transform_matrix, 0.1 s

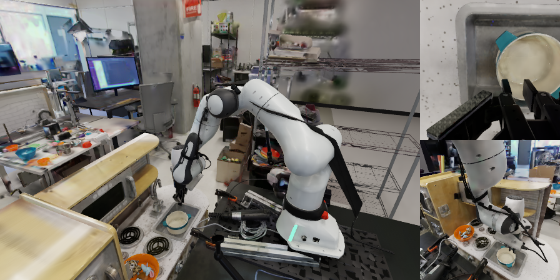R 586 -123 82, 2 2 -100, -8 100 2, 22. Camera 40 661 894, 39 -82 -42, -90 -43 0
matrix: -0.996 -0.082 0.022 0.586 -0.082 0.996 0.018 -0.123 -0.023 0.016 -1.000 0.082; gripper: 0.022

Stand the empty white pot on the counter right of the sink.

matrix: -0.996 -0.091 -0.003 0.587 -0.091 0.996 -0.001 -0.137 0.003 -0.001 -1.000 0.078
